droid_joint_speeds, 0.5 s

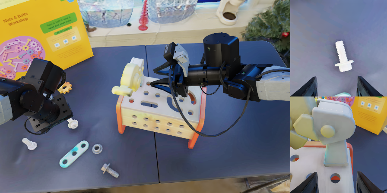R joints 38 107 70 12 -30 -16, 371 -11 188, 33 87 -36, 94 -33 6, 46. L joints -23 93 64 -44 -8 -46, 327 290 88, 31 3 -95, 40 -91 11, 46. Camera 15 71 631, 55 -8 -83, -12 -99 1

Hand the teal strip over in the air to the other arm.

[0.00, 0.00, 0.00, 0.00, 0.00, 0.00, 0.54, 0.11, -0.53, -0.45, 0.16, 0.25, 0.75, 0.52]
